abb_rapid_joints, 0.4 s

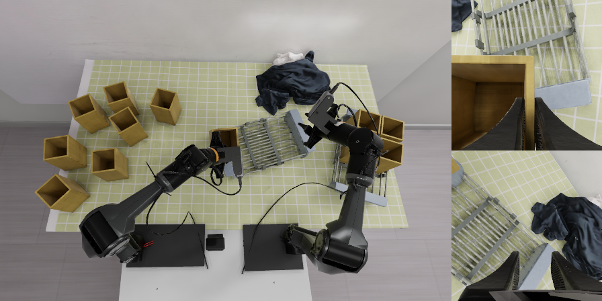R joints -19 76 -80 34 66 -83, 346 -295 305, 63 30 -72, 72 -57 39, 30. L joints -49 93 -83 -1 49 40, 278 -46 212, 38 -42 -83, -92 -7 -38, 6. Camera 3 0 982, 35 -5 -94, -4 -100 4
T_ROB_R: MoveAbsJ [-18.7,75.8,-80.2,34.3,66.5,-83.4], vmax, fine, tool0;
T_ROB_R: g_MoveTo 30.0;
T_ROB_L: MoveAbsJ [-48.5,93.2,-83.1,-1.3,49.0,40.3], vmax, fine, tool0;
T_ROB_L: g_MoveTo 6.2;

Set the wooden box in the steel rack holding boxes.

T_ROB_R: MoveAbsJ [-10.4,68.0,-71.9,36.3,64.9,-88.0], vmax, fine, tool0;
T_ROB_R: g_MoveTo 29.8;
T_ROB_L: MoveAbsJ [-51.7,98.2,-90.9,-4.5,50.1,52.6], vmax, fine, tool0;
T_ROB_L: g_MoveTo 0.0;
